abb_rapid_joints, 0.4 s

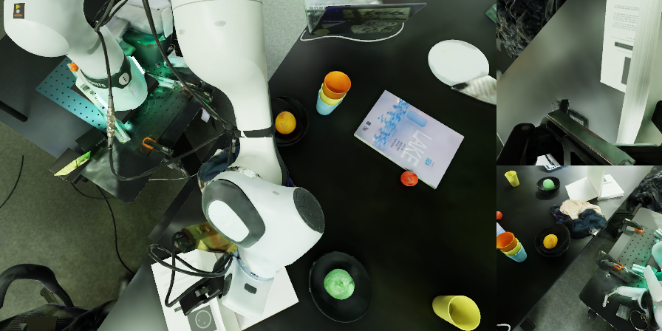R joints 34 48 -58 -111 -10 139 25, 550 -324 210, -19 -68 -71, 44 59 -68, 82. Camera 577 -191 835, -16 25 -95, 84 54 0
MoveAbsJ [33.8,48.4,-57.5,-111.1,-10.4,139.1,25.0], vmax, fine, tool0;
g_MoveTo 81.9;

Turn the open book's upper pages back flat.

MoveAbsJ [23.6,42.9,-54.1,-115.2,-8.8,146.7,16.6], vmax, fine, tool0;
g_MoveTo 88.6;
